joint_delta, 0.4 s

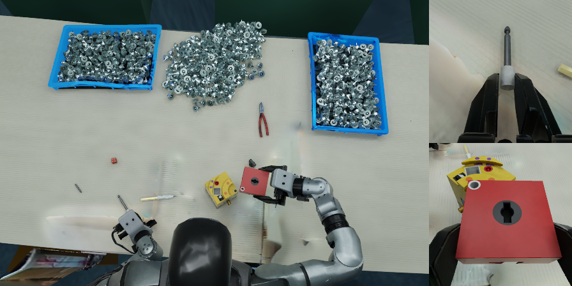R joints -46 -77 50 7 55 -13 60, 268 -130 128, 14 86 -49, 99 -15 1, 72. L joints 13 52 -40 -27 -49 -24 76, 167 253 10, 64 55 -54, 64 -76 -1, 12. Camera 42 -8 1158, 31 1 -95, 7 -100 1

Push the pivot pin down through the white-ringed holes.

R484524513493483525483459 L512602554354477522514488
